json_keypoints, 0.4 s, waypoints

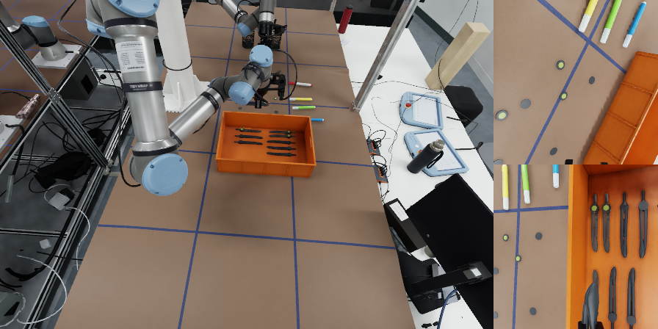R 415 -286 241, 1 33 -95, 0 -95 -33, 13. L 433 102 208, 0 -69 -73, 41 -66 63, 30. Camera 394 -1140 1009, -1 56 -83, 100 6 3
{"right": {"points": [413.8, -325.4, 354.6, 415.4, -271.0, 246.4, 415.5, -301.8, 235.8]}, "left": {"points": [433.0, 184.0, 294.7, 443.1, 85.1, 223.1, 422.7, 118.1, 191.9]}}

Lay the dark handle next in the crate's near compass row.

{"right": {"points": [403.9, -362.8, 232.1, 403.7, -353.7, 112.0, 404.0, -373.8, 112.1]}, "left": {"points": [460.1, 200.6, 228.4, 476.3, 162.5, 113.1, 442.9, 198.6, 107.1]}}
